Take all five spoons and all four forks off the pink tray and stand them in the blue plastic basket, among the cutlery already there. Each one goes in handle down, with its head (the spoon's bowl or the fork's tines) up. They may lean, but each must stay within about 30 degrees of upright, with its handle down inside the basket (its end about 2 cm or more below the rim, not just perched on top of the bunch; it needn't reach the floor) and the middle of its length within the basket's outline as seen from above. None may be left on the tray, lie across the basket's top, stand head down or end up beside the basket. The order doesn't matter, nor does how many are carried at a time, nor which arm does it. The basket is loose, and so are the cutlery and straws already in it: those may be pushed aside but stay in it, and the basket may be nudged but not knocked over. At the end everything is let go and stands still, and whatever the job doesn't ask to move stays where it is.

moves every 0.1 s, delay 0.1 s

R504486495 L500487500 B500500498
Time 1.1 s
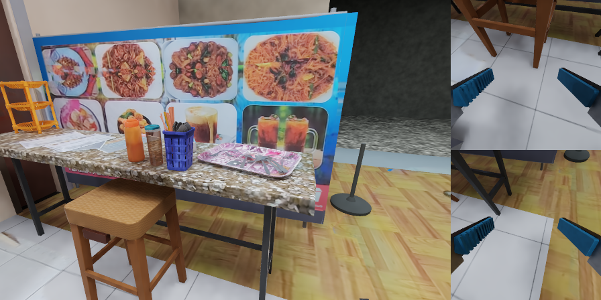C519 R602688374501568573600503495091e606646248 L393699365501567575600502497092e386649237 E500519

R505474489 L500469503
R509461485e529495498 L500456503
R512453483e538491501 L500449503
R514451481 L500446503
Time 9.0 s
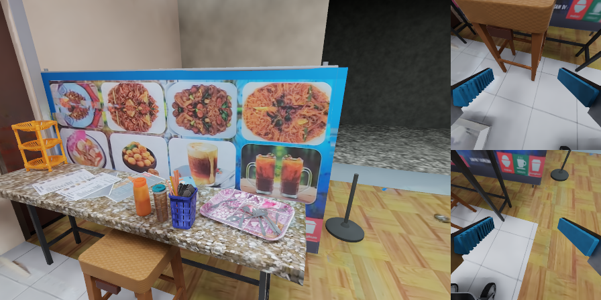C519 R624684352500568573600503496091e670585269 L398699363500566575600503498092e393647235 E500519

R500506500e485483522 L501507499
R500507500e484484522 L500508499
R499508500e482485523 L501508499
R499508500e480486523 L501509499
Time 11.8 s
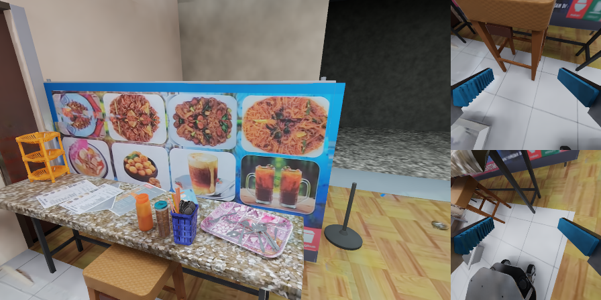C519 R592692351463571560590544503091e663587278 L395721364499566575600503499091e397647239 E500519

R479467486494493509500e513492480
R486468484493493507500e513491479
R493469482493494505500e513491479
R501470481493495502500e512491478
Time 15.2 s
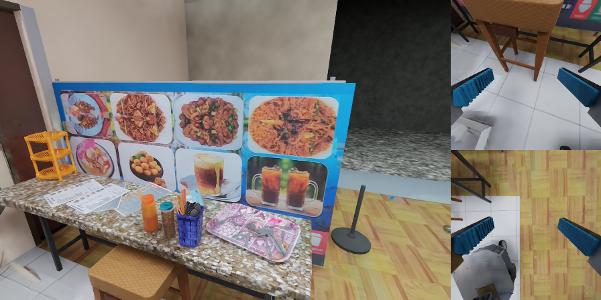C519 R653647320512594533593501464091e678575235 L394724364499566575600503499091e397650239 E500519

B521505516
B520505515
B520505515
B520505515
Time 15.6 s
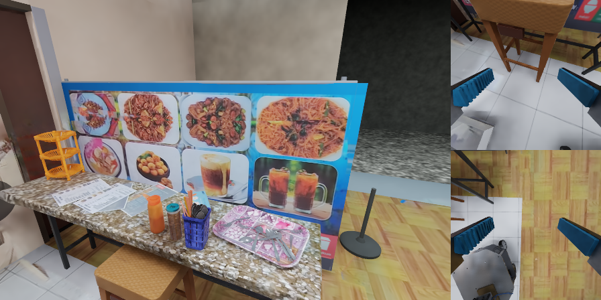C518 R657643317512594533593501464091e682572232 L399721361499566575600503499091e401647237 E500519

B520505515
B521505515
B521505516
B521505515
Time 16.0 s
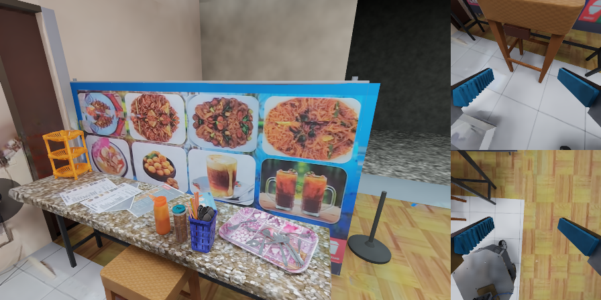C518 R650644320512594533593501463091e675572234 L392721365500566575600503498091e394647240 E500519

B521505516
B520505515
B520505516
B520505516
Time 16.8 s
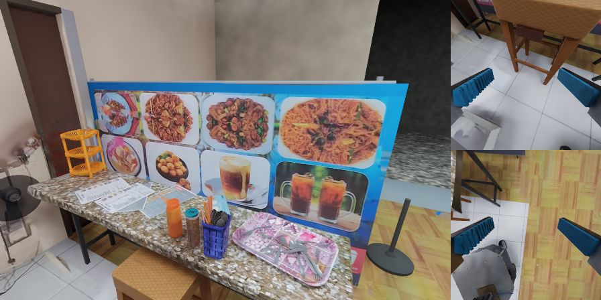C518 R655643324511594533594501466091e682571240 L395720361497566575600503501091e401646237 E500519

B521505515
B520505516
B520505516
B520505515
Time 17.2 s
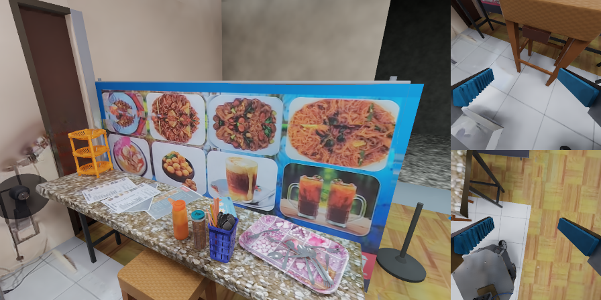C519 R652645320512594533593501463091e677573235 L394722365499566575600503498091e396648241 E500519

B520504515
B521504515
B521504515
B521505515
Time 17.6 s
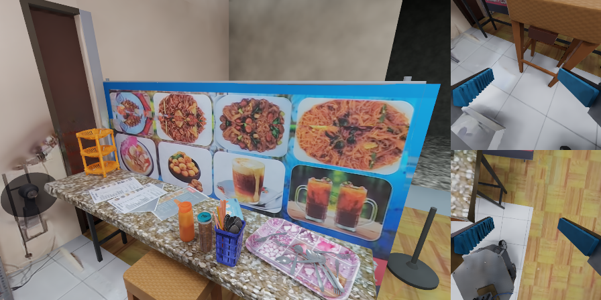C518 R654642321512594533593501464091e679571236 L396720364499566575600503499091e398646239 E500519

B521505516
B521505515
B521505515
B520505515
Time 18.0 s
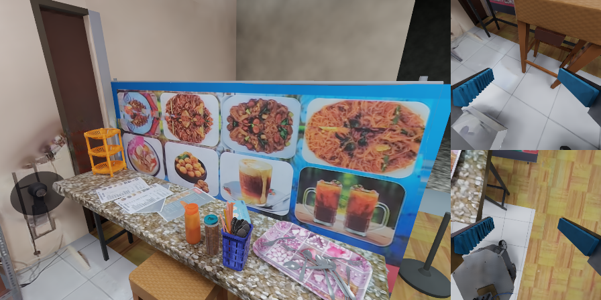C519 R652642320512594533593501464091e678570235 L394719364499566575600503499091e397645239 E500519

B520505516
B520505516
B521504516
B521504515
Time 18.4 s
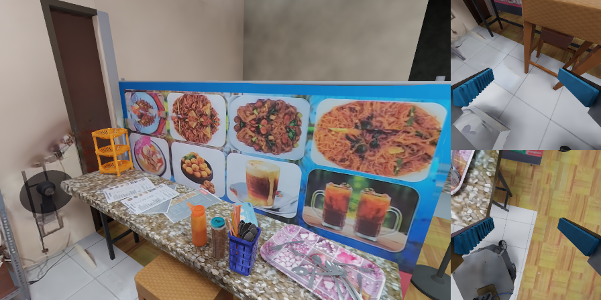C519 R653646319512594533593501464091e678574233 L395723362499566575600503499091e397649238 E500519

B521504515
B521505515
B521505515
B520505515
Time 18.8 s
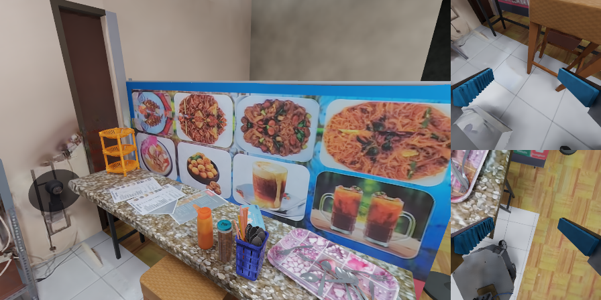C517 R658642320512594533593501463091e682570235 L400719366500566575600503498091e401645241 E500519

B520505515
B520504515
B521504515
B521504515
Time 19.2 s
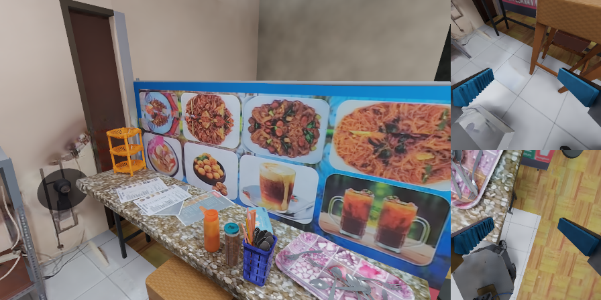C519 R652644318512594533593501463091e677572232 L394721363500566575600503498091e396647238 E500519

B521505515
B521505516
B521505516
B521505515
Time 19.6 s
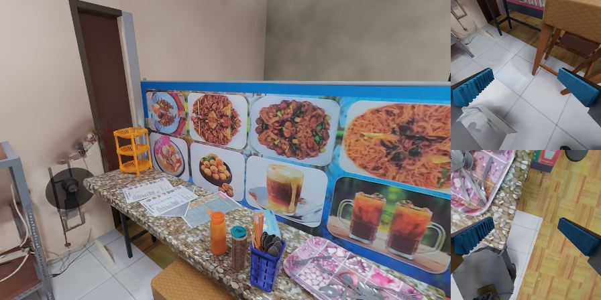C518 R651643320512594533594501465091e677572235 L393720362498566575600503500091e396647237 E500519

B521504515
B520504515
B520504515
B520504515
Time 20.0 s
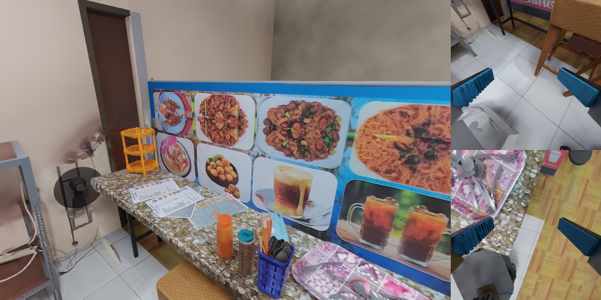C519 R653643321512594533593501464091e678571235 L395720365499566575600503499091e397646240 E500519

B521504515
B521505515
B521505515
B521505516
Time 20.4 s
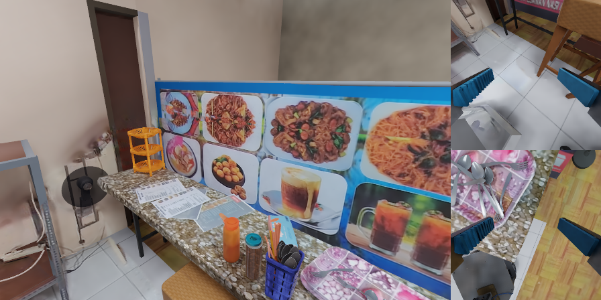C519 R652649317512594533593501464091e677577232 L394726361499566575600503499091e396652237 E500519

B521504516
B521504515
B521504515
B521504515
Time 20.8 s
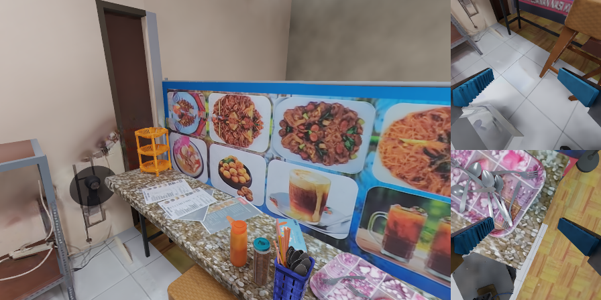C520 R653649320512594533593501464091e679578235 L395727363499566575600503499091e398653238 E500519

B520504515
B520504516
B520504516
B521505515
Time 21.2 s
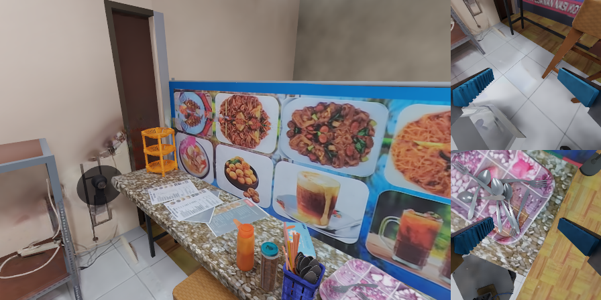C519 R652643321512594533593501464091e677571236 L394720365499566575600503499091e396646240 E500519

B521505515
B521505515
B521504515
B521504515
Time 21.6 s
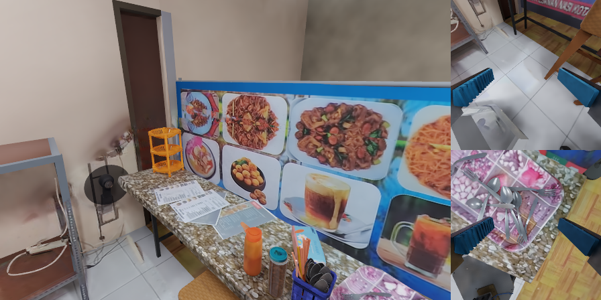C519 R652646320512594533593501464091e677574235 L394723364499566575600503499091e396649240 E500519

B521504515
B521504516
B521504516
B521504516
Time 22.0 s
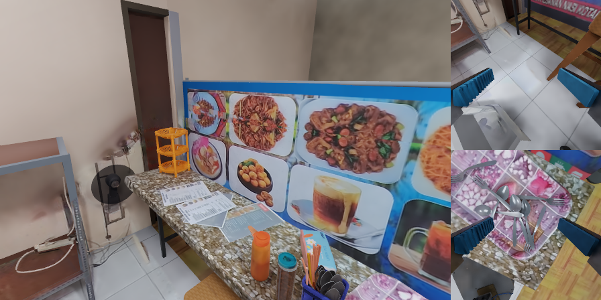C519 R652646322512594533594501465091e678574237 L393723363498566575600503500091e397649239 E500519

B521504515
B521504515
B521504515
B520504515
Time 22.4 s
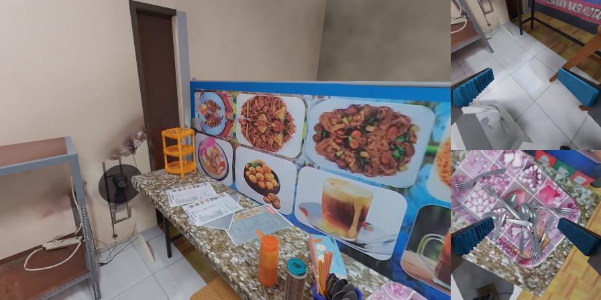C519 R654647319512594533593501464091e680576234 L396724364499566575600503499091e399650239 E500519

B516503511
B511502508
B506501504
hold
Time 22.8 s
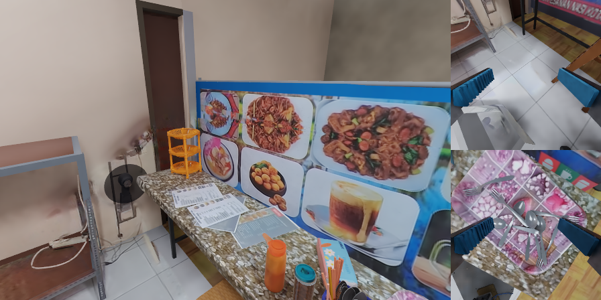C519 R654648320512594533593501464091e679576235 L395725363499566575600503499091e398651238 E500519

hold
hold
hold
E290655
E290655
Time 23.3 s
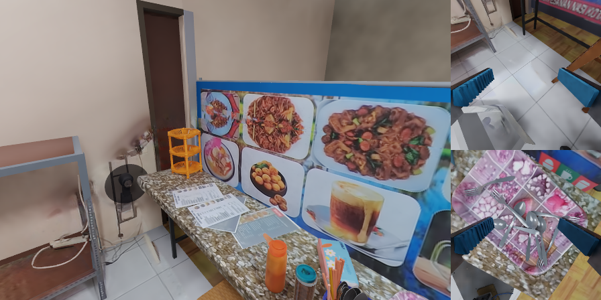C519 R648643317512594533593501464091e673571231 L390720361499566575600503499091e392646236 E495523

E331614
E401544
E470507
hold
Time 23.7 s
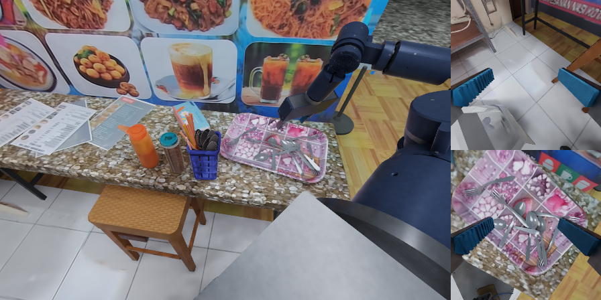C549 R558635396487594533594501535091e634563349 L337712257450566555575503566091e422638165 E458550

hold
R499499503500499499500e497501503
R495497511502497498500e493504507
R490495522504494497500e488507512
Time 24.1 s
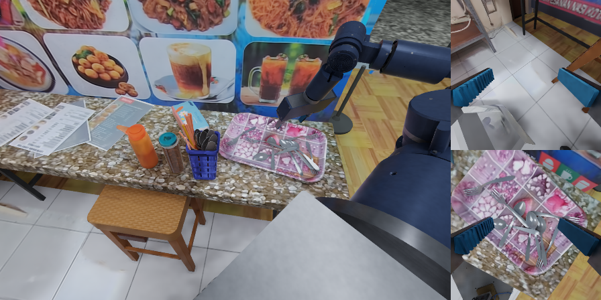C549 R557635397488594533593499537091e632564351 L337712256449566555575503566091e422638165 E458550

R486493531505491496500e483511516
R482493536506489496500e478515519
R478495538505488495500e472519521
R475497537504488494500e466522523
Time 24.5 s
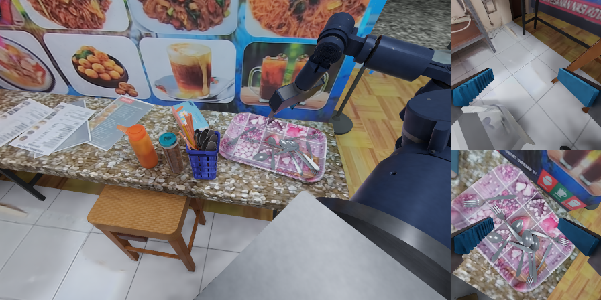C549 R551631411488591539587490549091e624569358 L337712256449566555575503566091e422638165 E458550

R473501534502488494500e461524521
R473509528499487493500e458526519
R473517519496487493500e455527515
R473524509494487493500e454529511
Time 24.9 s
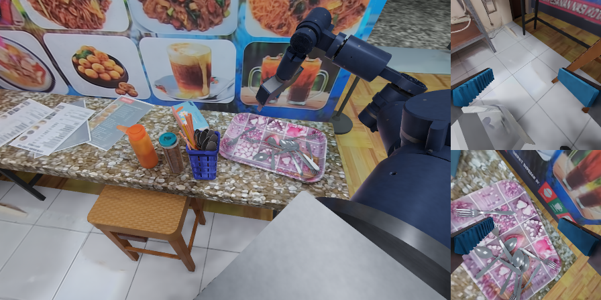C549 R540633425490592539574481565091e608579366 L337712256449566555575503566091e422638165 E458550

R473531498491487493500e454529506
R475538488488486493500e455527502
R477541480486486494500e457525499
R479540473485487495500e461523496
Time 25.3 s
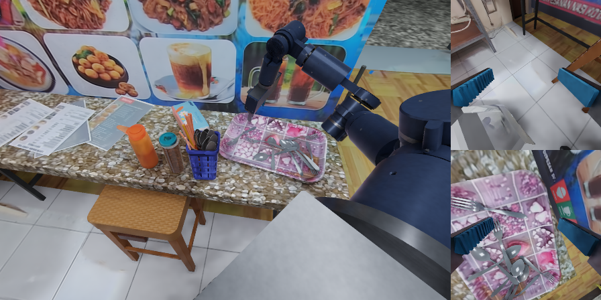C549 R530647424494597524557484581091e589590368 L336712256449566555575503566091e422638165 E458550

R481536469486488495500e466519494
R485531471488490496500e473515494
R489523476491492497500e480512494
R494513485495496499500e489507496
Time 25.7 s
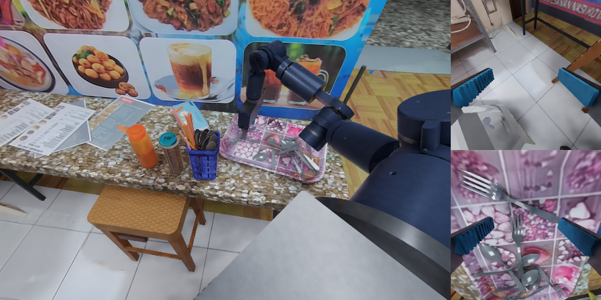C549 R523661412498600505542497591091e576598366 L336712256449566555575503566091e422638165 E458550

R498505494e497503498
hold
hold
hold
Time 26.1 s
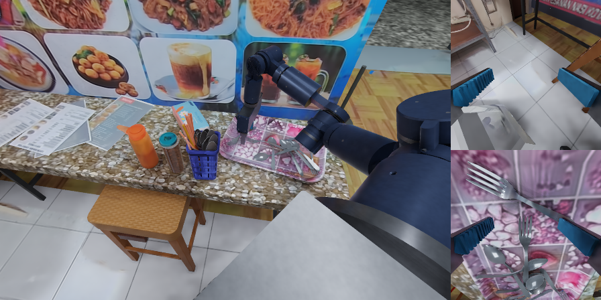C549 R522664410499600501540499592091e574600365 L336712256449566555575503566091e422638165 E458550

hold
R500500499500500499460
R500501499500500499460
R499501499500500500460
R499502499500500500477
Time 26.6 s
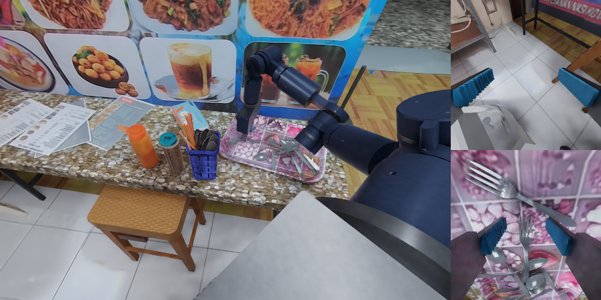C549 R523664409499600501539499592050e574600365 L336712256449566555575503566091e422638165 E458550

R500502499500500500490
R500502499
R500502499
R500502500
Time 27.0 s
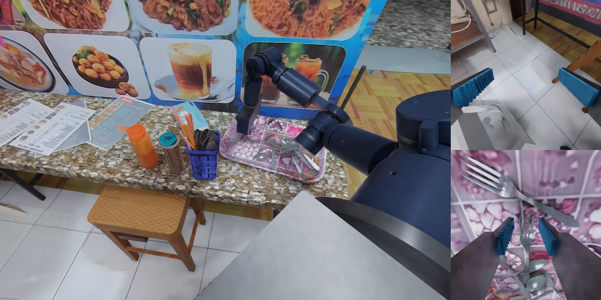C549 R523665409499600501539499592034e574600365 L336712256449566555575503566091e422638165 E458550

R500502500
R500502499
R500502499
R500502500
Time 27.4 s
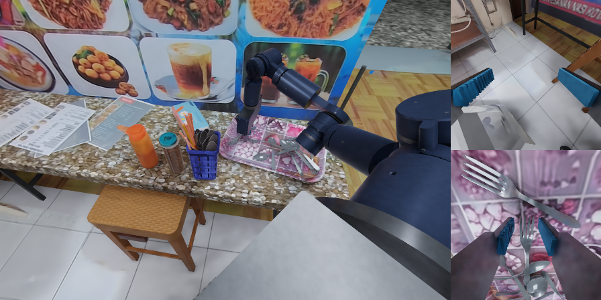C549 R523666409499600501539499592034e574601365 L336712256449566555575503566091e422638165 E458550

R500502500
R500502500
R500502500
R500502500
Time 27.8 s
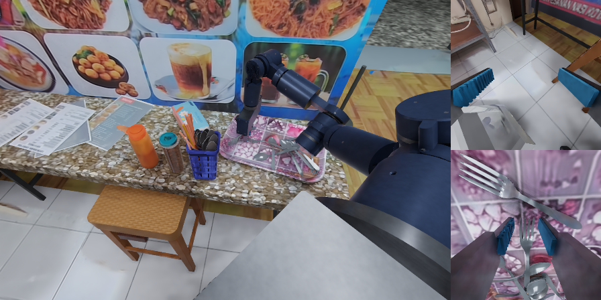C549 R522666409499600501539499592034e574601365 L336712256449566555575503566091e422638165 E458550

R500502500
R500503500
R500502499
R500502499
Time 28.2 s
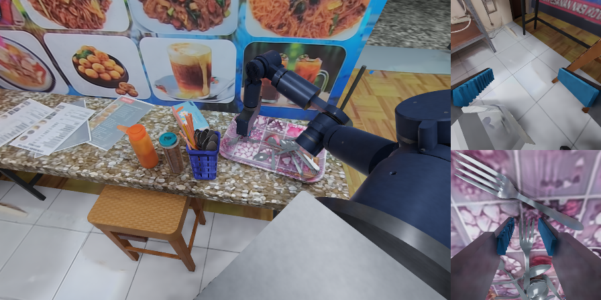C549 R522668409499600501540499592034e574601364 L336712256449566555575503566091e422638165 E458550

R501502500
R500502500
R500502500e495503498
R500502500
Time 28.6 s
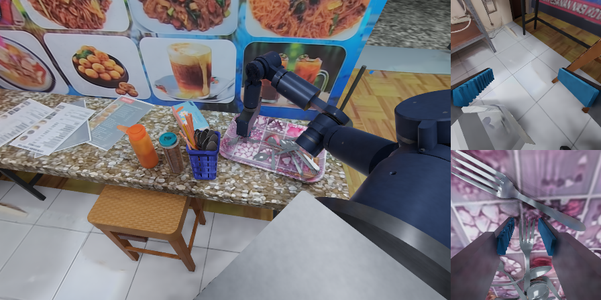C549 R522668409499600501540499592034e574601364 L336712256449566555575503566091e422638165 E458550

R500502499
R500502499
R500502500
R500502500
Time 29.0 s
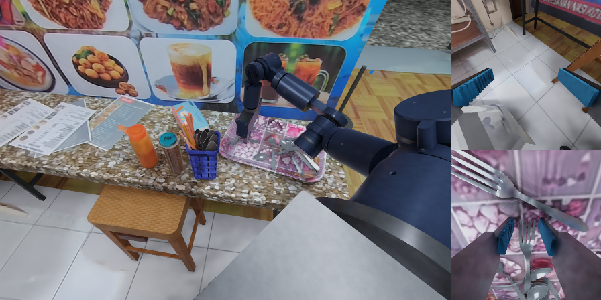C549 R523669409499600501540499592034e573603364 L336712256449566555575503566091e422638165 E458550

R500502500
R500503500
R500500500
R500500500
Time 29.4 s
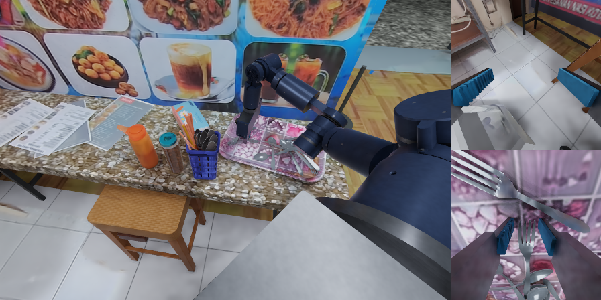C549 R522670409499600501539499592034e573603363 L337712256449566555575503566091e422638165 E458550

R500500499
R501499500
R501498500
hold
R500500500500500500466
R500500500500500500466
R500500499500500500477
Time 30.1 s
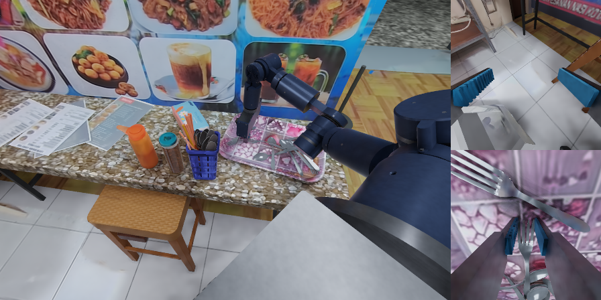C549 R522670409499600501539499592023e574603363 L336712256449566555575503566091e422638165 E458550

R500500499500500500477
R500500500500500500477
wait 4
R500496500501500502490
R500492500502500504490
R501487500503500508490
R501482500504500511490
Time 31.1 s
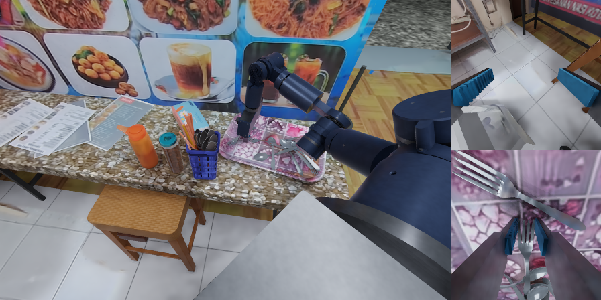C549 R522667409495600504539499592023e576604363 L336712256449566555575503566091e422638165 E458550

R496489503503500507490
R491497505
R487499505
R486498506
